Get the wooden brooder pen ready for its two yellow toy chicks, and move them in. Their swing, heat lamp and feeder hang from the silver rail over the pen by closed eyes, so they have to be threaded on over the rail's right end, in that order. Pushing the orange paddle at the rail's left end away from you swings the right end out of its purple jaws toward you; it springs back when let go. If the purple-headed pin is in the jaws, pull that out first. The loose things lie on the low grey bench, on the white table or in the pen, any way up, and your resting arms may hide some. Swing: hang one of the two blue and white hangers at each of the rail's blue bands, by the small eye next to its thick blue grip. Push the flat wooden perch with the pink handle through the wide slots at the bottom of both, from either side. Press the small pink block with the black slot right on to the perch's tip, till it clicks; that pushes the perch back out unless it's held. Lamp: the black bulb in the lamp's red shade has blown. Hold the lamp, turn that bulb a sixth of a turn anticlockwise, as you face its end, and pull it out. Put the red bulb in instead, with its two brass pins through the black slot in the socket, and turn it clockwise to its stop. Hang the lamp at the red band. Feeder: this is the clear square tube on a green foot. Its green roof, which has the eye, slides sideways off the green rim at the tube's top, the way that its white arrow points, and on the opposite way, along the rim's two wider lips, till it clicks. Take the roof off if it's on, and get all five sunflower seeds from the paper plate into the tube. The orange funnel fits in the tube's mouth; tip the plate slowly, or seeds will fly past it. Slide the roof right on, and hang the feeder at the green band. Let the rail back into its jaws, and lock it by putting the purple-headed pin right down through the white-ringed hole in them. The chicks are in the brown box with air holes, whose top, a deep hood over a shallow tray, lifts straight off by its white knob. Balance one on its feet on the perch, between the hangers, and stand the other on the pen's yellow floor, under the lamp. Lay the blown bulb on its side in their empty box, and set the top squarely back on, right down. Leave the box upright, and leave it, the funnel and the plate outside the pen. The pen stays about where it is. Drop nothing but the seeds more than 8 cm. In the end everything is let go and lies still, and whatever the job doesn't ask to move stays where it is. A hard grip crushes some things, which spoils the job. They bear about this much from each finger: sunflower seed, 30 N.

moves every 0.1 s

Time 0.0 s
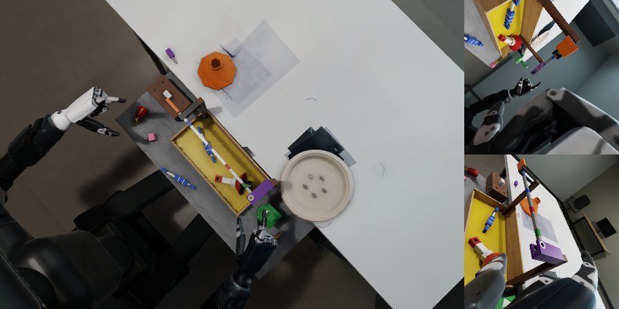C585 R510733232484520597561425526090e462758139 L427731296592516465536435567094e331752251

L507508496501500505483
R498499501 L514515491502500511483
R498499501 L524524485504501518479
L530528481505502522487
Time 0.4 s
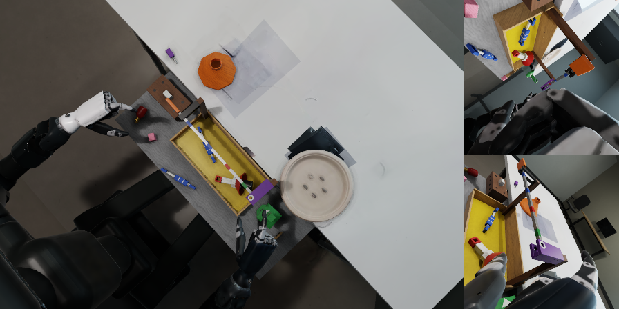C585 R510733232484520597561425526090e462758139 L432741294587537467549441564068e334752253

L531526480504502521483
L530522481504502518488
L531522482505502518482
L534524482505502520487
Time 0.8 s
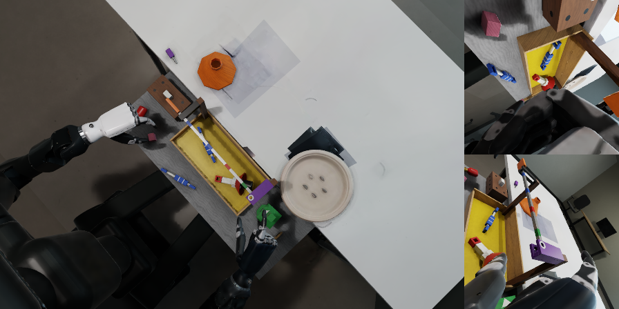C585 R510733232484520597561425526090e462758139 L443754289571565471566455560042e345756258

L541525483505504521495e560515508
L547525484506505522500e571514505
L552525485506506522500
L555523486507507522500
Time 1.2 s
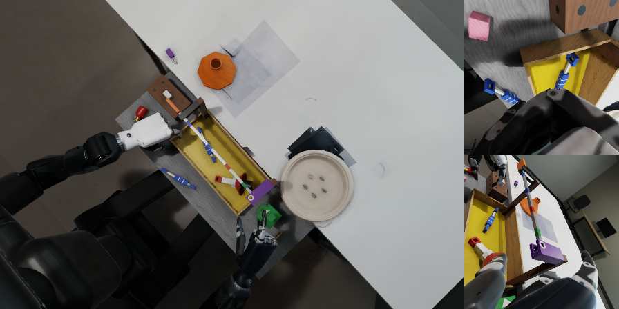C585 R510733232484520597561425526090e462758139 L459766284542588476581475553039e369760261

L553522489508507521500e574497501
L552521489508507520500e573493492
L545518487505506517500
L537515489504505515500
